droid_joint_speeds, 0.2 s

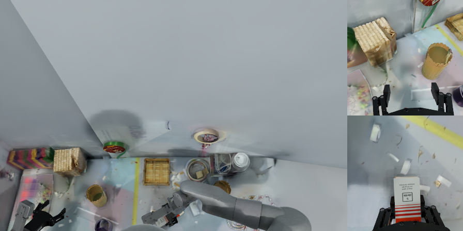R joints 48 34 -86 -106 -3 35 60, 238 5 21, -18 33 -93, 86 50 1, 38. L joints 44 19 -57 -118 -14 28 -68, 253 422 175, 74 -33 -59, -38 -92 3, 71. Camera 71 -50 1278, 46 2 -89, 1 -100 -2

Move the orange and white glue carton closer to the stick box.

[0.01, 0.00, 0.01, -0.01, 0.00, 0.02, 0.01, 0.18, 0.00, 0.00, 0.00, 0.00, 0.00, 0.00, 0.00, 0.00]
